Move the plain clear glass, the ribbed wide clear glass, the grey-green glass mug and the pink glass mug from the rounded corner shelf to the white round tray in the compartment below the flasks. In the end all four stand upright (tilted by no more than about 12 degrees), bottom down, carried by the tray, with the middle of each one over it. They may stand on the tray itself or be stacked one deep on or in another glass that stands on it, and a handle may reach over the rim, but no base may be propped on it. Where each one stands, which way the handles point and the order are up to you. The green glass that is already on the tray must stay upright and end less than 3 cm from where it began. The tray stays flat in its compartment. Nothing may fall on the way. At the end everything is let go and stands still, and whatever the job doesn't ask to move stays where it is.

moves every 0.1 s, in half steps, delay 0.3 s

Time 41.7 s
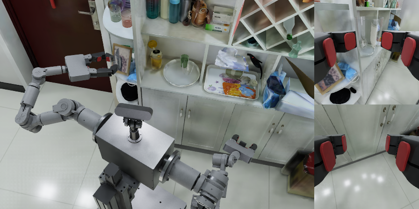C554 R645959501543565562582500443106e569906371 L434851580593518533532505406034e315855481 E522528

L571608476
L577604478500504498490
L587596487
L595590495
L606576507
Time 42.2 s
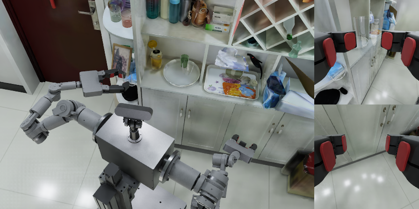C554 R645959501543565562582500443106e569906371 L451882572594518528527505404034e319866478 E522528

L613566516502496500490
L621544533502492502490
L625530542500490500490
L622514551502486500490
L621508555502480500490
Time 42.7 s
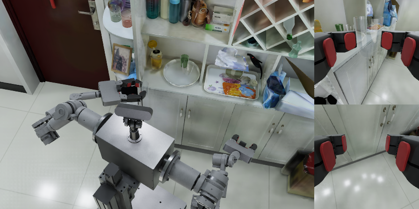C554 R645959501543565562582500443106e569906371 L478904573594518529529504404034e329880489 E522528

L619502554502476500490
L617498554502472500490
L613498555502468500490
L611494553502466500490
L610492549500464500490
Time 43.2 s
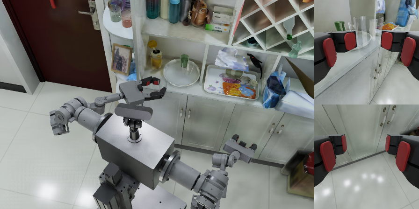C554 R645960501543565562582500443106e569906371 L509910587588518545545504411034e349890511 E522528

L609492548500462498490
L604494549502468498490
L596492552502474498490
L576494554500484500490
L559494551500492500490
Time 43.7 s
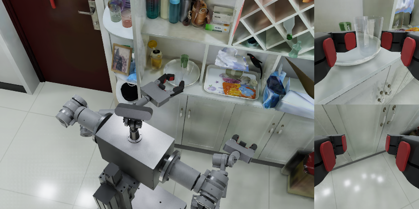C554 R645960501543565562582500443106e569906371 L538912601569518570571505429034e392901514 E522528

L536498538
L523496524e519472531
L511496512e503482526
L503494504
L500496500
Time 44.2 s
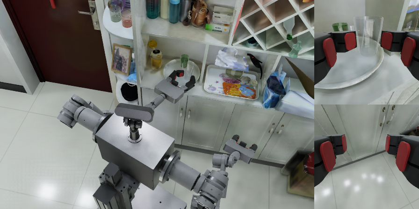C554 R645960501543565562582500443106e569906371 L553914613560518578578505438034e418895513 E522528

L502496500
L502496500
L502496498
L500496498
L500496500
L500496500
L502496500
L500496500
L500496500
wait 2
L500496500
hold
L502504498
L502512498
L502526498
L501534496502500498490
L501526496
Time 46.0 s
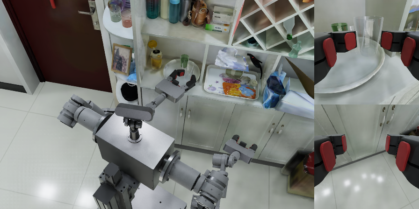C554 R645960501543565562582500443106e569906371 L554915614560518578578505438034e419893515 E522528

L502514498e498492511
L500506500500500500540e498492511
L498498502500500500540
L498496500500500500540
L500496500500500500540
